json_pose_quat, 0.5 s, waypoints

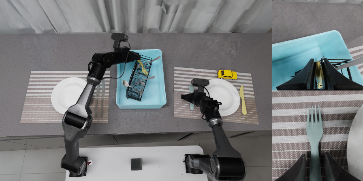R 330 -308 20, 51 -5 -86, -13 -99 -2, 24. L 503 -6 159, 49 -63 -61, -42 -78 47, 6. Camera -4 24 958, 37 -3 -93, -3 -100 2
{"right": {"position": [0.330, -0.308, 0.020], "rotation": [0.008, 0.961, -0.064, 0.268], "gripper": 0.024}, "left": {"position": [0.503, -0.006, 0.159], "rotation": [0.308, 0.889, -0.124, 0.316], "gripper": 0.006}}

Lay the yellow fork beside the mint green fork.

{"right": {"position": [0.319, -0.303, 0.064], "rotation": [-0.030, 0.959, -0.093, 0.268]}, "left": {"position": [0.495, -0.001, 0.186], "rotation": [0.315, 0.880, -0.129, 0.332], "gripper": 0.000}}
